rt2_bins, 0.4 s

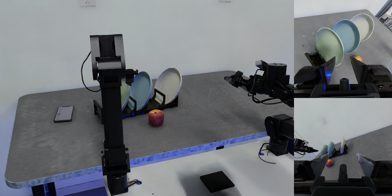R 227 -240 207, 93 35 -13, 26 -86 -44, 90. L 405 167 178, 48 -49 -73, -52 -83 22, 48. Camera -668 433 598, 87 -30 -40, -32 -95 0

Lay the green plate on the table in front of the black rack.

0 128 128 128 128 128 128 0 128 128 128 128 128 128 123
